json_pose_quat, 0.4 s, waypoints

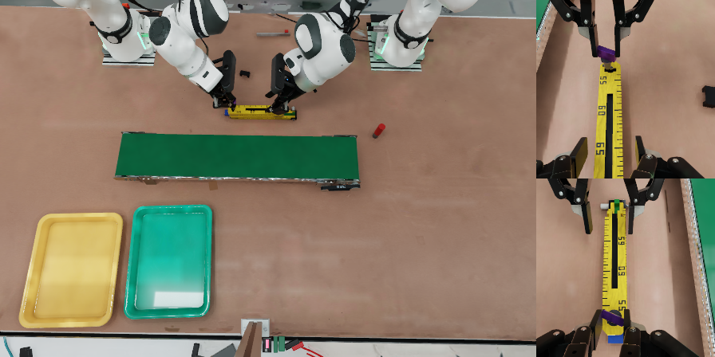R 279 -100 93, 0 42 -91, 100 -2 -1, 26. L 271 25 75, -3 -58 -81, -100 1 3, 54. Camera 865 19 1036, -32 1 -95, -1 100 1
{"right": {"position": [0.279, -0.100, 0.093], "rotation": [0.157, -0.698, -0.682, -0.151], "gripper": 0.026}, "left": {"position": [0.271, 0.025, 0.075], "rotation": [0.227, 0.673, -0.673, 0.206], "gripper": 0.054}}

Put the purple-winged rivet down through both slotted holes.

{"right": {"position": [0.276, -0.106, 0.090], "rotation": [0.154, -0.688, -0.693, -0.153], "gripper": 0.000}, "left": {"position": [0.275, 0.032, 0.070], "rotation": [0.211, 0.679, -0.670, 0.213]}}
